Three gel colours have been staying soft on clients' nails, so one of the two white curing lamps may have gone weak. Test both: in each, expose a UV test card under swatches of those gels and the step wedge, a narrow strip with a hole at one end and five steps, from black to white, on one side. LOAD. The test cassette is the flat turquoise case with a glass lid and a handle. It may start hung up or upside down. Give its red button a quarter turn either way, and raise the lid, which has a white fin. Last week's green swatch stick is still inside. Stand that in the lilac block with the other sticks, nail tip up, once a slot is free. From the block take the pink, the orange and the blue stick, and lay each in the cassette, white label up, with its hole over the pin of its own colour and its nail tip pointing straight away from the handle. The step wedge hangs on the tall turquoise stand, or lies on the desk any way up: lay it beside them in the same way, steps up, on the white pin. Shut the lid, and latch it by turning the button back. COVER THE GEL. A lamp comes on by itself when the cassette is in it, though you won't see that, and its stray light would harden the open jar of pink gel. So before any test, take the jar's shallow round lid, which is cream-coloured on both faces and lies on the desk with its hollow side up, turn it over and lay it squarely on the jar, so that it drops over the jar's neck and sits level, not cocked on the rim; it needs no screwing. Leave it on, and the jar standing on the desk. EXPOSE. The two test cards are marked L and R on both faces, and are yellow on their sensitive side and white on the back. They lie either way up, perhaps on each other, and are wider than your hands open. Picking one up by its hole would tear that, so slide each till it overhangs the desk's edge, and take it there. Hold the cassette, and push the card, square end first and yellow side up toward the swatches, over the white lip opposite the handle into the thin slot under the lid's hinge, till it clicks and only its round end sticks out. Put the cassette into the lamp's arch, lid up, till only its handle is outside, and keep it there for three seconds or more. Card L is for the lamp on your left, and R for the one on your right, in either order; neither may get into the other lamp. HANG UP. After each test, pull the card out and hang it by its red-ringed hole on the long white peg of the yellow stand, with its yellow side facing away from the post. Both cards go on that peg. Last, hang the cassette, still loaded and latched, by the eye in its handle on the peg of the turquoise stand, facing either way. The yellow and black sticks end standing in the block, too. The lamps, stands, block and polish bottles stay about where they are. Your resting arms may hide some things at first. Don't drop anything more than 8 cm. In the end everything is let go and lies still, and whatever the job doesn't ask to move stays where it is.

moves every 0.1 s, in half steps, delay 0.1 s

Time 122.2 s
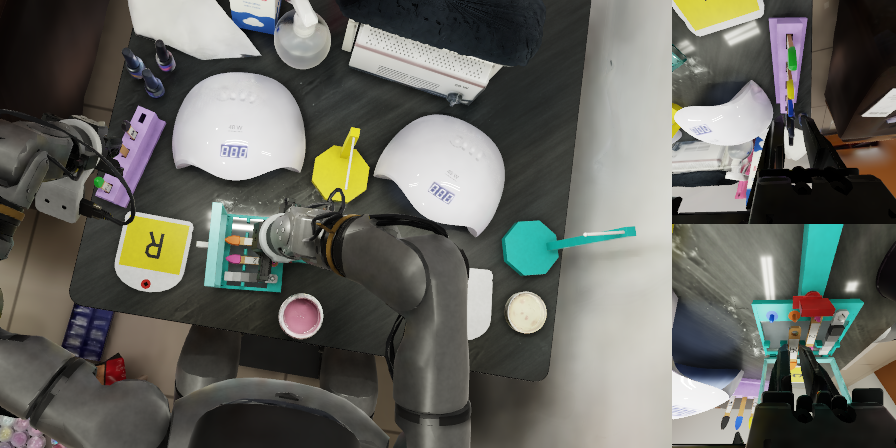C579 R496706272468595503492500400011e533624257 L448688303512594532407499538018e431633251

R500504500 L503512505
R501504498 L503510503500498500500
L501512502
L502506501
R499506498 L503506503
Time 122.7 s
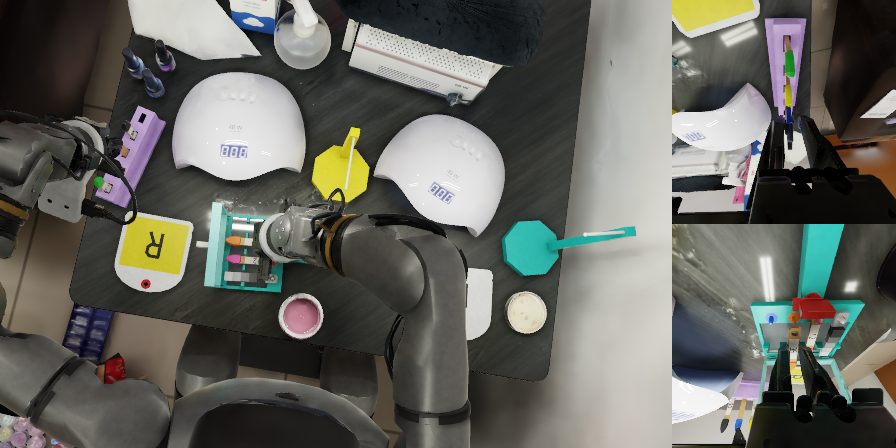C579 R496706272468595502492500400011e533624257 L448691304511594533407498537018e432634251

R501510498501500498500 L506506502
R501510498 L505508504
R502508501 L505508504
R502506501 L503510503
L503510503
